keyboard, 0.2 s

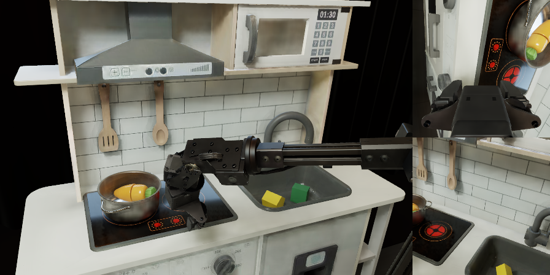R -22 330 484, -9 86 51, -47 -49 74, 50. Camera 466, 1 39 92, 100 -3 0

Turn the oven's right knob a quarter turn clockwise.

> d22 f16 s8 i7 q2 j1
